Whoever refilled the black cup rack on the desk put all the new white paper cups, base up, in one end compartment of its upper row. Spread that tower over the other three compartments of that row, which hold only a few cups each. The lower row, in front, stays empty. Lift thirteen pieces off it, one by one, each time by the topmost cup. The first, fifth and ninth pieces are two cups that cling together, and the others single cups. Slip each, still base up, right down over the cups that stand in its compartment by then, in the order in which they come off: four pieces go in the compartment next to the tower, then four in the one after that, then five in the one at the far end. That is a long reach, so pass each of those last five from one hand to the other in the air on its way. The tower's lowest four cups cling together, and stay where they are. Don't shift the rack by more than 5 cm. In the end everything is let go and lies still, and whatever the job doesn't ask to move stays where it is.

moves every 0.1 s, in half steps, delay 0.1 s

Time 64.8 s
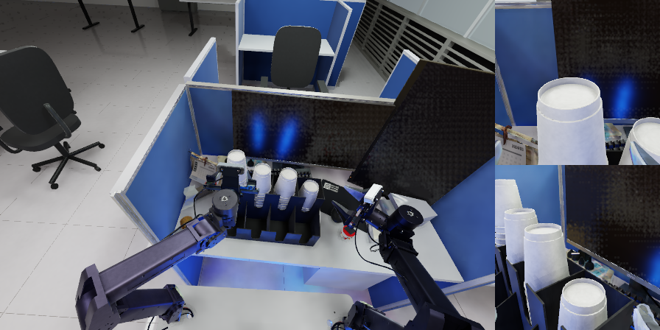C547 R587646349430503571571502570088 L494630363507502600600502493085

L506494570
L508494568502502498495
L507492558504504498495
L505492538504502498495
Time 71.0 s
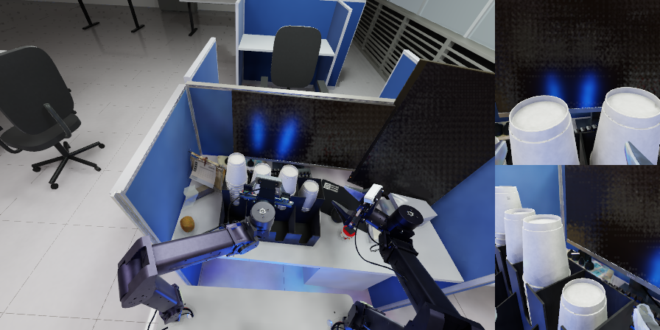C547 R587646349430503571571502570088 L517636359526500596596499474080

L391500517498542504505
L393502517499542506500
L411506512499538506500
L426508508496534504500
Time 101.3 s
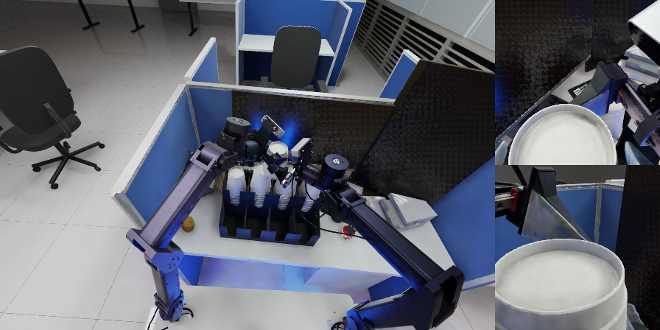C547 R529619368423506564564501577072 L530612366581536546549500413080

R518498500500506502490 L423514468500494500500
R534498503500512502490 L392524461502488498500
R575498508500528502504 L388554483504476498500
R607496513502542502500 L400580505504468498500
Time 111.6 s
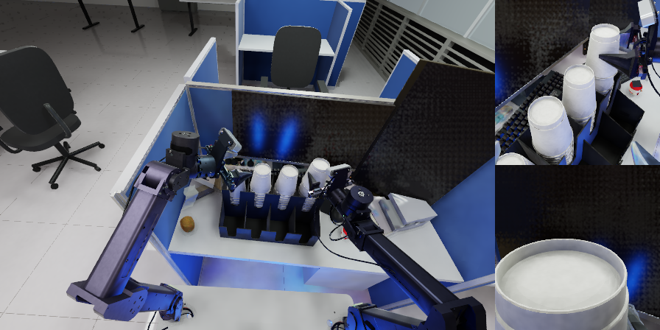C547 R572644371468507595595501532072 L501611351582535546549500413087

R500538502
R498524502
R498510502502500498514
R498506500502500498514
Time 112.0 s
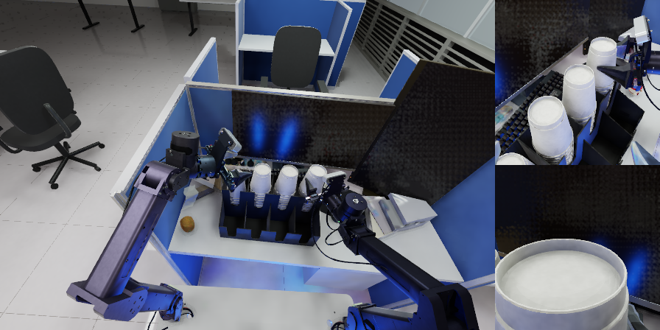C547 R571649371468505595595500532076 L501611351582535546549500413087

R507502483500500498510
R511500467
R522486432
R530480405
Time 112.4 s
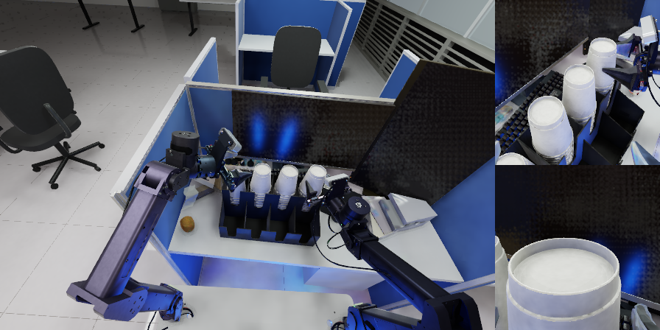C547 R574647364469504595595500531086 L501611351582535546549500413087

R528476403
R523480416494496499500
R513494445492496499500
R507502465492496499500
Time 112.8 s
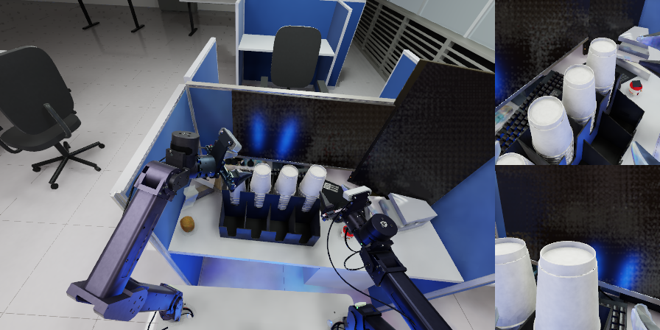C547 R580639348469502595595499531086 L501611351582535546549500413087

R501510486494498499500
R497510494
R498508500
R498510500
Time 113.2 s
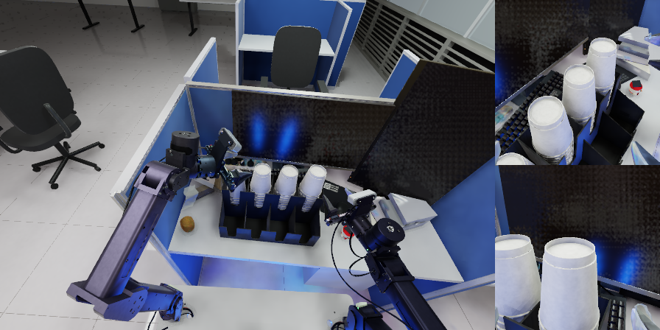C547 R580639346469503595595500531086 L501611351582535546549500413087

R498510500
R498510500
R498506500
R500504500
hold
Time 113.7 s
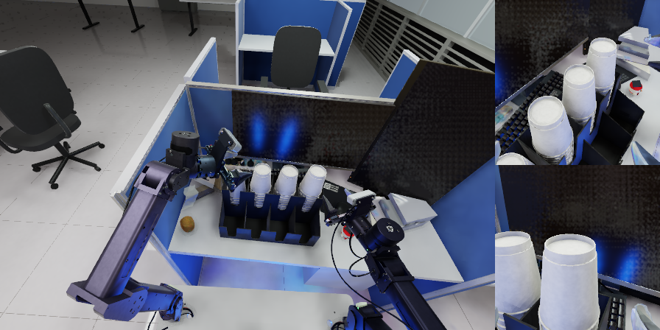C547 R580640346469505595595500531086 L501611351582535546549500413087

hold
hold
hold
hold
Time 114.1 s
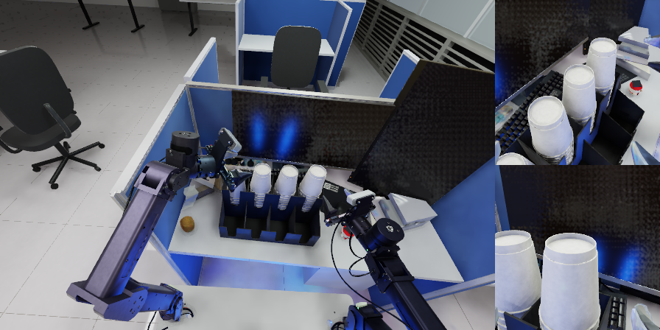C547 R580640346468505595595500532086 L501611351582535546549500413087

hold
hold
hold
hold
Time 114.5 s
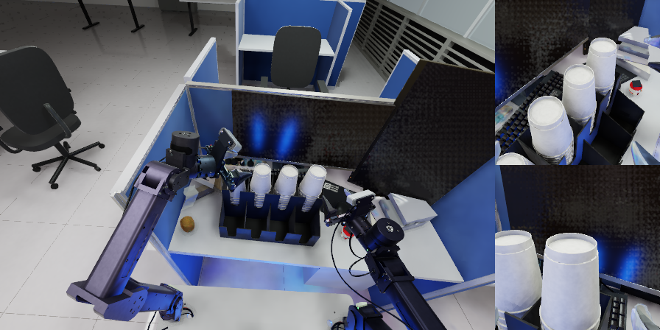C547 R580640346468505595595500532086 L501611351582535546549500413087

hold
hold
hold
hold
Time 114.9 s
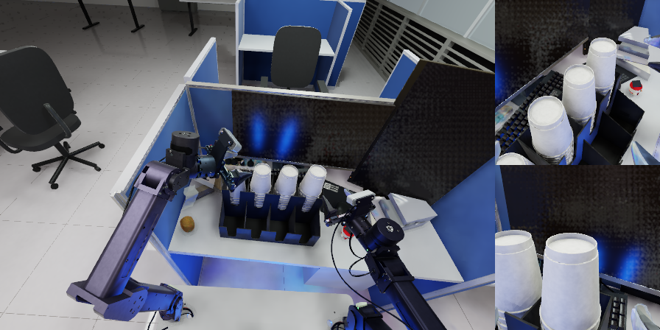C547 R580640346468505595595500532086 L501611351582535546549500413087

done
